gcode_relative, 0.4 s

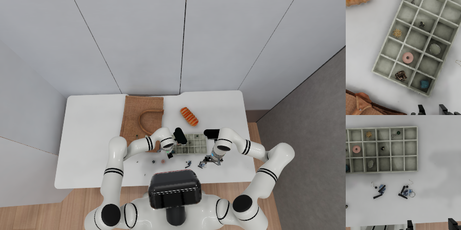R 213 -203 181, -11 0 -99, 0 -100 0, 59. L 290 30 71, 0 0 -100, -92 -40 1, 27. Camera 68 11 1303, 35 -1 -94, -4 -100 0

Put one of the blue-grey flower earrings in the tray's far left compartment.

T2 G91 G1 X-22.5 Y47.9 Z-3.5 A-0.2 B-0.1 C-4.2 S28.3
